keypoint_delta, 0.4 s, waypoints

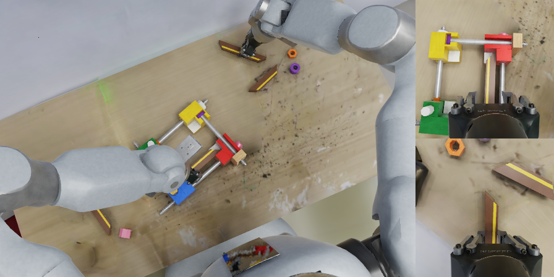R 106 1217 548, -24 97 9, -36 0 -93, 24. L -44 1146 177, 19 97 17, 70 -1 -71, 49. Camera 1239, 0 98 22, 100 0 0

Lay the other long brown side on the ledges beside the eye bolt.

R500500500491500478508500522 L455492477508498506478506481
